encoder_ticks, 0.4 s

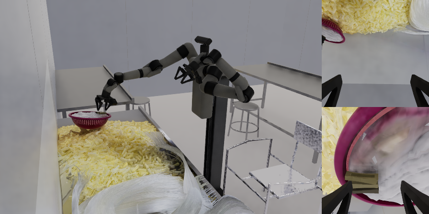R joints -56 1 -21 -38 -68 -15 -68, 676 -130 258, 30 -4 -95, 84 48 25, 64. L joints 48 78 126 -135 20 -67 -82, 274 252 522, 77 0 -64, -1 100 -1, 89. Camera 899 1707 932, -31 -89 -34, -94 33 0
1409,2063,1815,1618,1277,1879,1270,64,2594,2931,3485,508,2272,1280,1112,89

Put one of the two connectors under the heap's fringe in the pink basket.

1398,2072,1790,1616,1301,1891,1282,64,2594,2931,3485,508,2272,1280,1112,89
